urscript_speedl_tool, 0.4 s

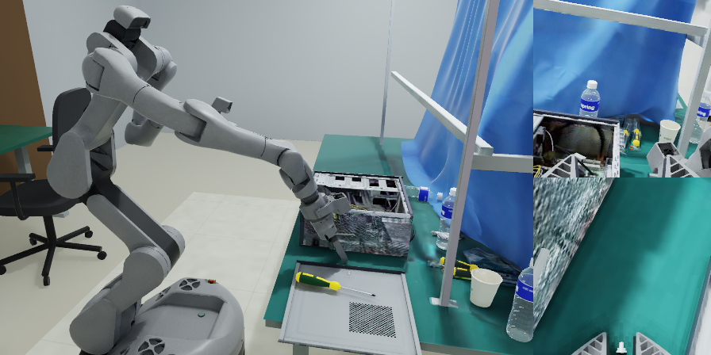R 245 685 1136, 47 88 8, 17 0 -99, 16. L -2 347 1289, 94 25 -24, -21 -16 -97, 58. Base. Camera 703, 0 34 94, 100 0 0

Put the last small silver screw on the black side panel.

speedl(in_tool([-0.001, 0.006, -0.001, 0.00, 0.00, 0.00]), a=5) # right
rq_move(217) # right
speedl(in_tool([0.000, 0.000, 0.000, 0.00, 0.00, 0.00]), a=5) # left
rq_move(128) # left
set_base([0.000, 0.000, 0.000])
